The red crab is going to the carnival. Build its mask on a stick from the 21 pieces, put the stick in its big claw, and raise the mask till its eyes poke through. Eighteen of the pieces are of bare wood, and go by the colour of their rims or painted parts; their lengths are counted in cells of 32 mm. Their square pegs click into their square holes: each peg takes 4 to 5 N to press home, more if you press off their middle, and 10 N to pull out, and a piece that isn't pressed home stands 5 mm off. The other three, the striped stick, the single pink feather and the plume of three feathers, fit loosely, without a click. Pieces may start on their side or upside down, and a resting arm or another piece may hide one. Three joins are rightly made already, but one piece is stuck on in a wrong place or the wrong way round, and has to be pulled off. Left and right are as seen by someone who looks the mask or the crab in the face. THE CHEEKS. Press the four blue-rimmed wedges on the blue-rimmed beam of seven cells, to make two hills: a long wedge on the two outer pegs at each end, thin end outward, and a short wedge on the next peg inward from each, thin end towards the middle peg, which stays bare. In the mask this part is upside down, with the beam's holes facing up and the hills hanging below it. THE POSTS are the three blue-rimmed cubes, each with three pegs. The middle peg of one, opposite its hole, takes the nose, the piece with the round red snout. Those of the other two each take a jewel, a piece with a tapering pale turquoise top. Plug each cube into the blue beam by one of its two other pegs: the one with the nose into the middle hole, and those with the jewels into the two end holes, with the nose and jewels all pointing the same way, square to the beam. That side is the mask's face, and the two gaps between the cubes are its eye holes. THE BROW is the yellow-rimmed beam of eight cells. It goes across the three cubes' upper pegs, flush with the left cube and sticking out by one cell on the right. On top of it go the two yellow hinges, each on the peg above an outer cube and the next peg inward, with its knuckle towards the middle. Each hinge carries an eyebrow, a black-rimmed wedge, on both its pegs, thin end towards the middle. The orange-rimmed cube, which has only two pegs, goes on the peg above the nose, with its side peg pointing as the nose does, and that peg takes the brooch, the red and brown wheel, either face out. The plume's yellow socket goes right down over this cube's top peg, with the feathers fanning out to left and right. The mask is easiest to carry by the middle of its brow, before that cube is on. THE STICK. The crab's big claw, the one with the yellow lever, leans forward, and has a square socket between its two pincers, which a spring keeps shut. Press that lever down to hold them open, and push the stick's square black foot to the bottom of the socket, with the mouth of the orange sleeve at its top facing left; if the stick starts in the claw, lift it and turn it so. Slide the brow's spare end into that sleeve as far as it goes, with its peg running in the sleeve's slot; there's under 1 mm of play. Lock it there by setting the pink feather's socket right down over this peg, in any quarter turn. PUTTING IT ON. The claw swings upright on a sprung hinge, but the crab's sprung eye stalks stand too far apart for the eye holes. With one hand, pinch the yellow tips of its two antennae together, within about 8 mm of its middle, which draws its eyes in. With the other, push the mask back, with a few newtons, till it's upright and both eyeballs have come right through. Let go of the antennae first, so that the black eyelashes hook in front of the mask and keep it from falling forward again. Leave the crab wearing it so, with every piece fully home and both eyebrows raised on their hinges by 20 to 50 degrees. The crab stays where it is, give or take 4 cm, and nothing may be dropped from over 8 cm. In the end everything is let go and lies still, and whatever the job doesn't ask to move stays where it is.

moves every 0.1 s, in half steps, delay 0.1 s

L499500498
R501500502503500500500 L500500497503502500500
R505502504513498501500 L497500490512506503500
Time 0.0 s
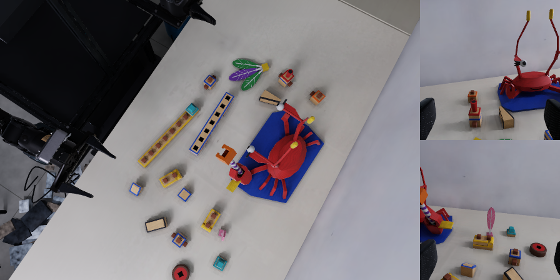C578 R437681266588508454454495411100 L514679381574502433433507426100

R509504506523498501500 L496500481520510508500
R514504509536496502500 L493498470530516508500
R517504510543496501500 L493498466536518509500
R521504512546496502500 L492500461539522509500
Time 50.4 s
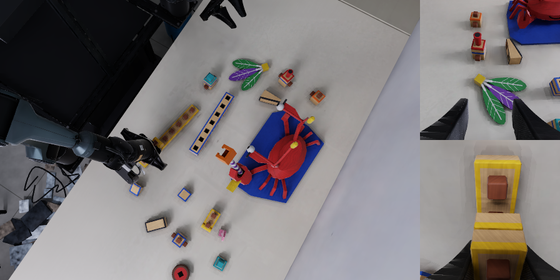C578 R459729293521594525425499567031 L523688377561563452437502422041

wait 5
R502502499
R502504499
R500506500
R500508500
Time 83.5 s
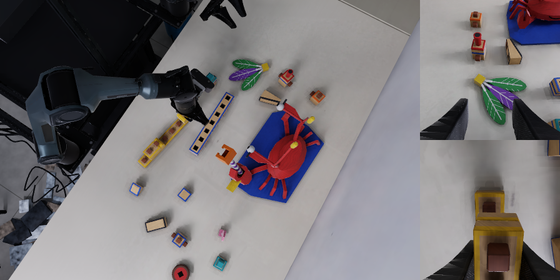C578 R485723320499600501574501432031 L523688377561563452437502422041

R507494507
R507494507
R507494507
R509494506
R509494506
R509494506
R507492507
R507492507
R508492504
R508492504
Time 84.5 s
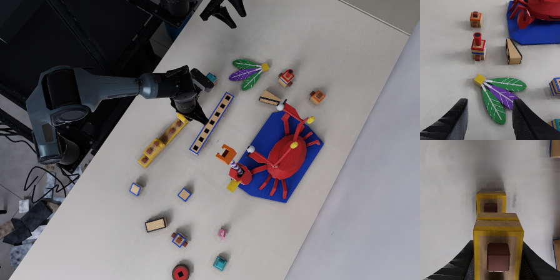C578 R485723320499600501574501432031 L523688377561563452437502422041

R508492504
R508492504
R512496506
R515500507498496494490
R513506508499496496490
R509510506
R505510504
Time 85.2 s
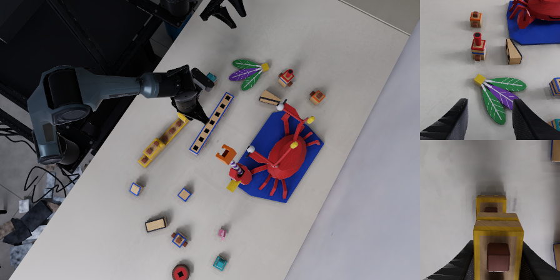C578 R486724321500600501574501433031 L523688377561563452437502422041

R502510506
R498512504
R498512504
R500510503
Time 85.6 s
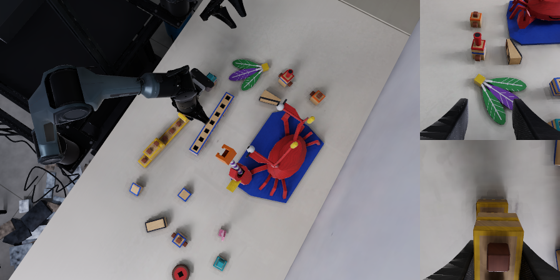C578 R486726322501600501574500433031 L523688377561563452437502422041

R501504502
hold
hold
hold
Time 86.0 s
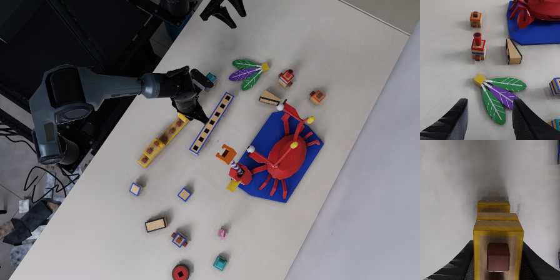C578 R486727322501600501575500433031 L523688377561563452437502422041

R500502503
R500504503
R500504503
R500504503
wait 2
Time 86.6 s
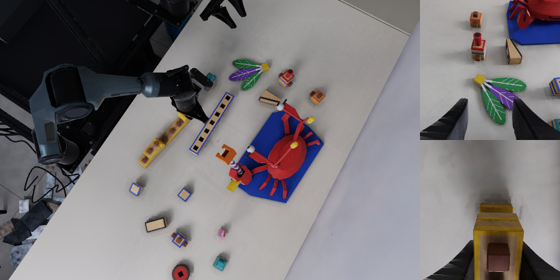C578 R485728323501600501575500433031 L523688377561563452437502422041

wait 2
R500502497
R501504494498502501490
R501504494
R499504496
hold
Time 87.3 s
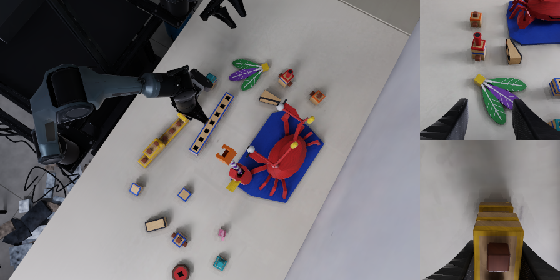C578 R485729322501600500574499433031 L523688377561563452437502422041

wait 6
R502502499
R500504500
R500506500
R500508500
R500510500
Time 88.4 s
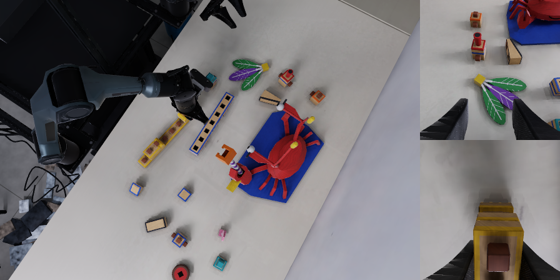C578 R485729322501600500575499433031 L523688377561563452437502422041

R500512500
R498508501
R498504501
hold
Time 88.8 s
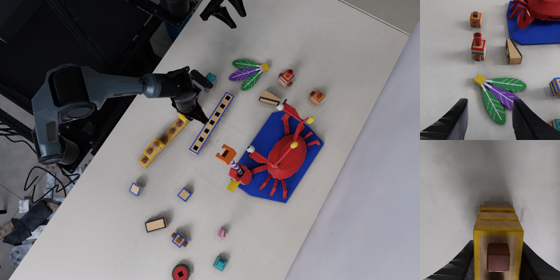C578 R485730322501600500574499433031 L523688377561563452437502422041

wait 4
R496510498
R493516497500500503490
R489522495499500506490
R487528495499500506490
R484532494497498507490
R481538494497500510490
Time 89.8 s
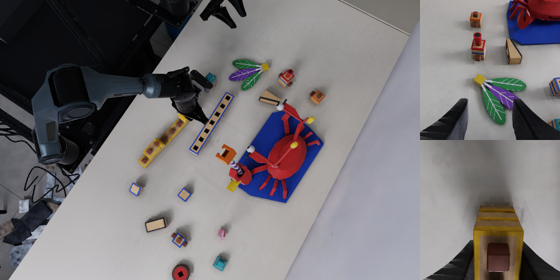C578 R485731322502600500574499433031 L523688377561563452437502422041

R482534496496500508490
R482532496495500504490
R483528493498500504490
R484528492502500506490
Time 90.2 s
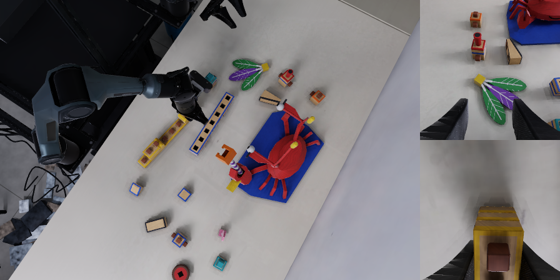C578 R485731322503600499574497433031 L523688377561563452437502422041

R483528493503500510490
R483528493502498513490
R483528493499500516490
R483528493496500515490
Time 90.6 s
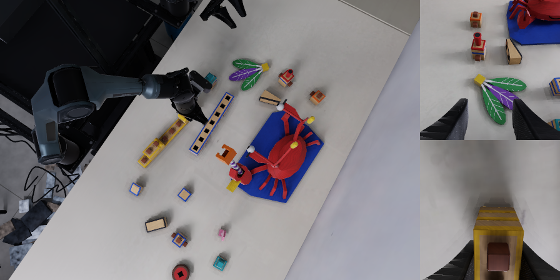C578 R485731322502600501574499433031 L523688377561563452437502422041

R484528494494500512490
R484528494491500509490
R489518495496500505490
R495510496500500503490
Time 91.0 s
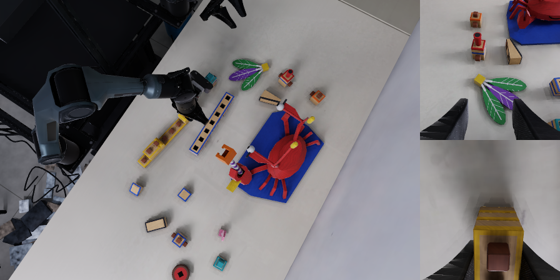C578 R485731322501600500574499433031 L523688377561563452437502422041

R498504497
R500500500500500500490
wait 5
R500500500
R500500500500500500514
R500500500500500500512
R500500500500500500510
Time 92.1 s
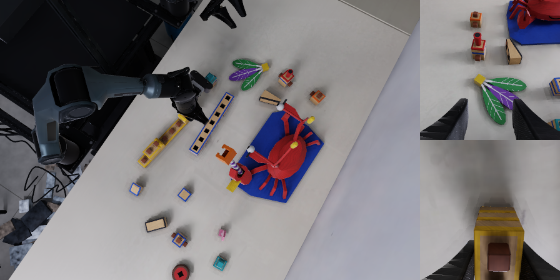C578 R485732322501600500574499433041 L523688377561563452437502422041

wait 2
R503496500
R503496500
R501494502
R501484502
R501476502
R498456497
R498438494
R487428475502504499500
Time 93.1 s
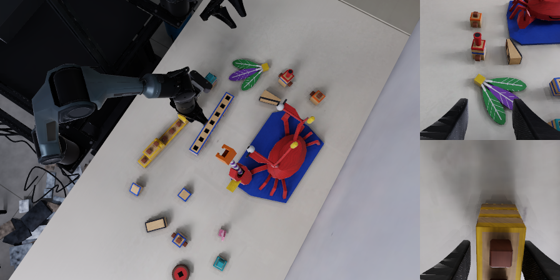C578 R484730322501600500574499433042 L523688377561563452437502422041

R476430453500506500500
R468446432498510501509
R460462420500512503509
R464474425500510503505
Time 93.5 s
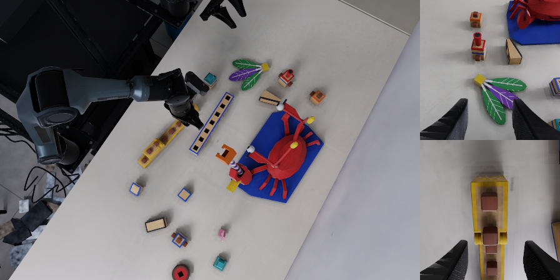C578 R480720314501600500570499429050 L523688377561563452437502422041

R473478421500510503500
R480482418500512500500
R484484420500512500500
R489488417500512500500
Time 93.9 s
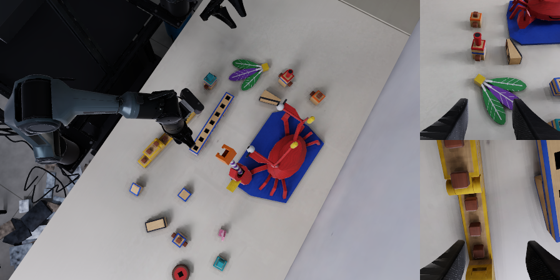C578 R477719302499600500565500424051 L523688377561563452437502422041

R495488415500514500500
R497490416499514498500
R497490416500514497500
R497492414500514497500
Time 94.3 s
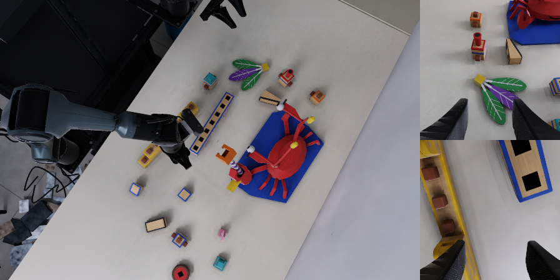C578 R476719289498600500558501418051 L523688377561563452437502422041

R497492416500512497500
R494494416500512497500
R491496415500514497500
R493498419500514497500
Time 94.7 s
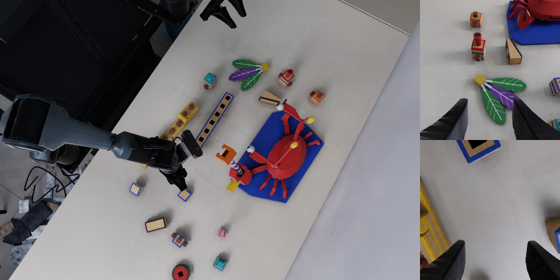C578 R475719275498600500550501414051 L523688377561563452437502422041

R490498418500514497500
R488500415500514497500
R489500419500512497500
R485500417499514498500
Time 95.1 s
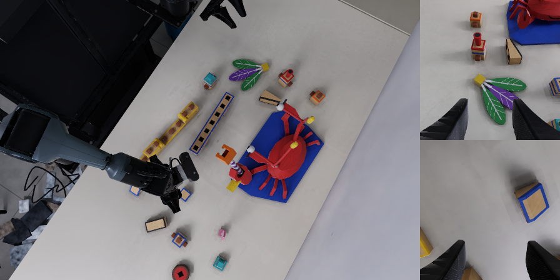C578 R472719262499600501542501409051 L523688377561563452437502422041

R482502417499514498500
R480502421499514496500
R477502423499512496500
R477502430498510497500
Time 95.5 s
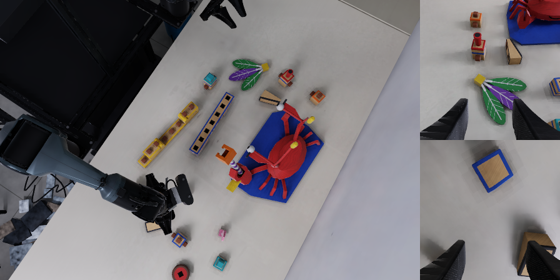C578 R468720249499600501534501406051 L523688377561563452437502422041

R478504439499508498500
R485502452499506498500
R488506459499504498500
R492508469499504498500
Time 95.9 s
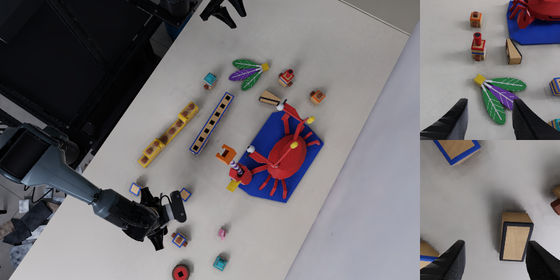C578 R464721241500600501528501404051 L523688377561563452437502422041

R495508472
R495508476499502498500
R496506478
R497502482
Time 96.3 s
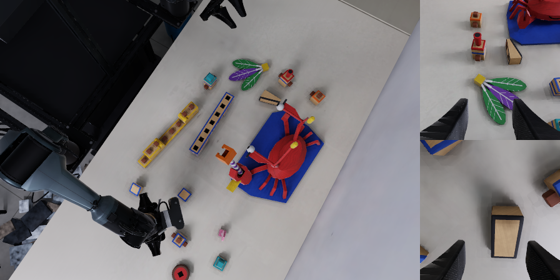C578 R463724237500600501526501403051 L523688377561563452437502422041

R498506487
R500510490
R500510490499500498500
R500508493
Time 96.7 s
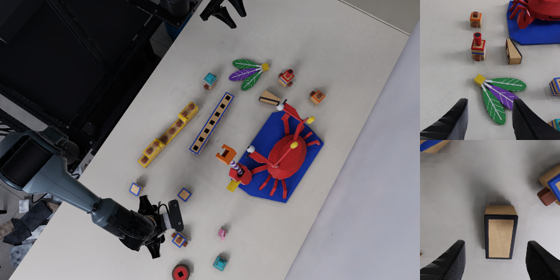C578 R463725236501600501525500403051 L523688377561563452437502422041

R496506495
R496502495
R496502498
R496500498
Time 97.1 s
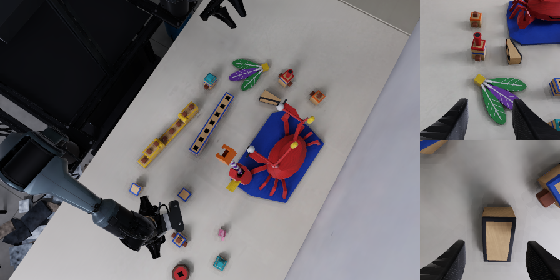C578 R463726236501600500525500403051 L523688377561563452437502422041

R498500497
R498500497
R498500497
R498500497
R498500497
R498500497
R498500497
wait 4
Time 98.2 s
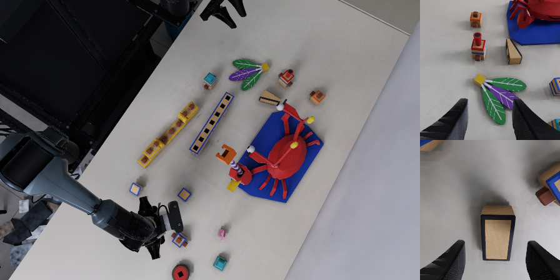C578 R463726235501600500525500403051 L523688377561563452437502422041

hold
R499508498
R498516497
R498528497
R498532497498498501500
R496532498
R496524498
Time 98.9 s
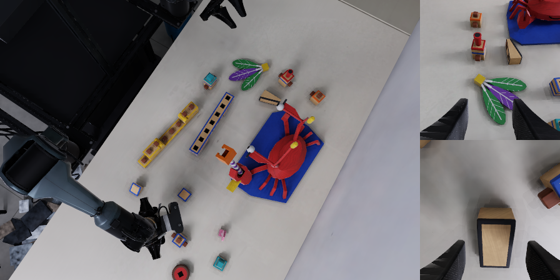C578 R462730235500600500526500403051 L523688377561563452437502422041

R499520498
R499518498
R497518500
R497518500
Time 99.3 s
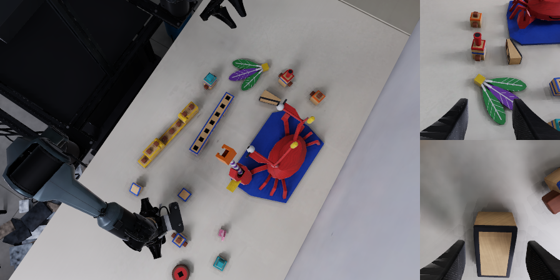C578 R462733235500600500526500403051 L523688377561563452437502422041

R497516500
R497514500
R497510500
R498506501
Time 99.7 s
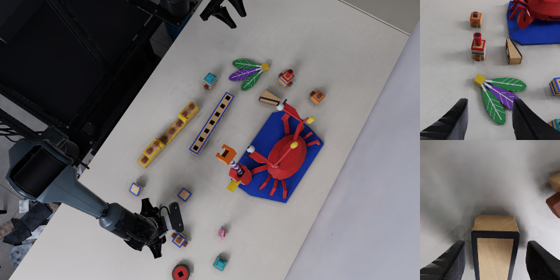C578 R462735234500600500526500403051 L523688377561563452437502422041

R498502501498500501460
R498502501498500501460
R498502501500500500464
R498502501500500500470
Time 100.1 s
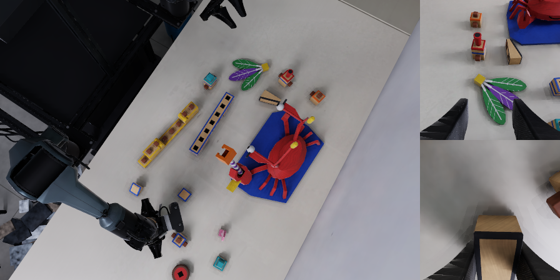C578 R462735234500600500527500404031 L523688377561563452437502422041

R500502503500500500470
R500502503500500500470
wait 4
R498500501
R500498503
R498490501
R498480501
R501462509
R505446514
R515438534500494500490
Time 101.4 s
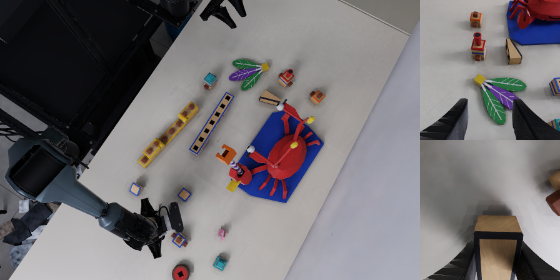C578 R462733235500600500527500404031 L523688377561563452437502422041

R526438553500490500490
R524452544499490498490
R525458551499490498490
R526462563499488498490
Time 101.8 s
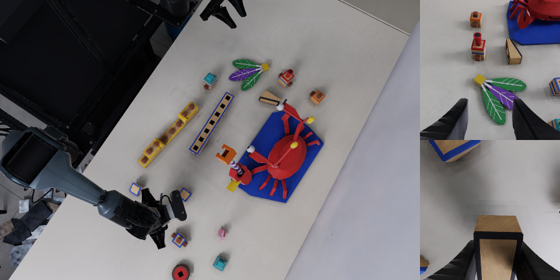C578 R465727242499600500532500405031 L523688377561563452437502422041

R525462569500488500490
R522464578501486502490
R518466583501486502490
R516468580500488500490
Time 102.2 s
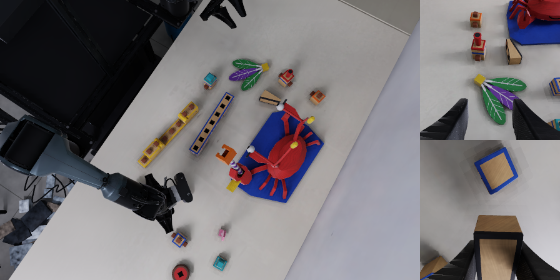C578 R469723253499600500540500408031 L523688377561563452437502422041

R517468582500488500490
R518468583500486500490
R516468580501486502490
R518470580500486500490
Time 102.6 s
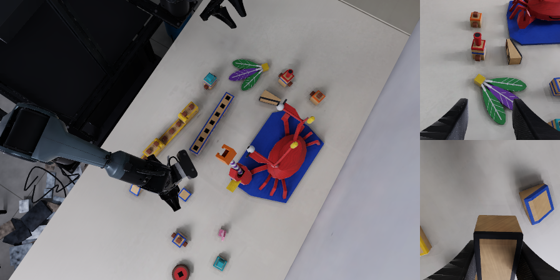C578 R472720266499600500549500413031 L523688377561563452437502422041

R526468580500486497490
R529468578500488497490
R533470580500488497490
R533472580500488497490
